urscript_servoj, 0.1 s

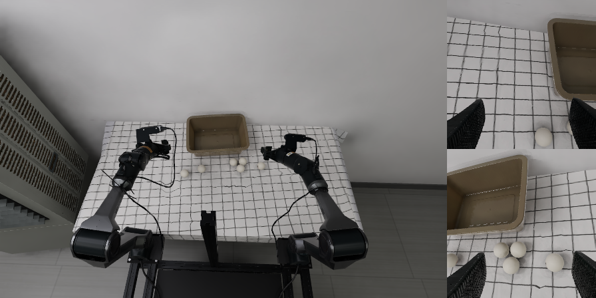R joints 8 69 -46 33 25 -19, 338 -197 232, 69 33 -64, 17 -94 -31, 71. L joints -6 66 -49 -2 30 -14, 335 263 248, 73 -5 -69, 8 -98 16, 72. Camera -199 -10 1053, 55 1 -84, 3 -100 1
servoj([0.1387, 1.2121, -0.8014, 0.5759, 0.4320, -0.3292]) # right
rq_move(74) # right
servoj([-0.0989, 1.1443, -0.8553, -0.0279, 0.5184, -0.2374]) # left
rq_move(72) # left

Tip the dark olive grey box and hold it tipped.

servoj([0.1486, 1.3944, -0.9461, 0.6386, 0.4509, -0.3590]) # right
rq_move(95) # right
servoj([-0.1308, 1.3265, -1.0005, -0.0498, 0.5565, -0.2612]) # left
rq_move(97) # left
